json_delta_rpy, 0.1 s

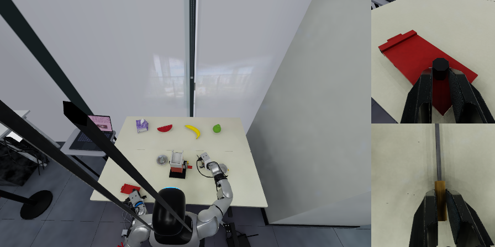R 395 -170 28, 53 29 -80, 50 -87 1, 11. L 200 296 34, 78 54 -32, 56 -83 -4, 15. Camera -76 -66 1005, 67 3 -74, 1 -100 -3

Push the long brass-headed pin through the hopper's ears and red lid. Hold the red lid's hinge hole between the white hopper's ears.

{"right": {"position": {"x": -0.4, "y": 0.9, "z": -1.5}, "grip": 0.00}, "left": {"position": {"x": -0.1, "y": 0.5, "z": -1.0}, "grip": 0.00}}
